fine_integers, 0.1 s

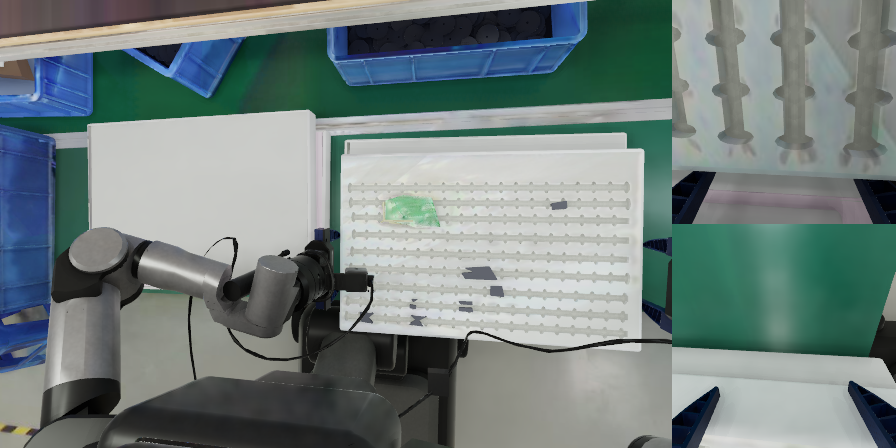R 198 -592 83, 14 22 -97, -99 0 -14, 102. L 211 4 83, 12 -19 -97, -99 2 -13, 102. Camera 300 -198 995, -1 22 -98, 0 -98 -22
19767,-59167,8298,-20546,20258,833,10220,21112,377,8288,21429,-22101,3492,10220

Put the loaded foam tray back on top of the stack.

19697,-58947,8273,-20538,20232,870,10220,21088,373,8306,21440,-22102,3483,10220
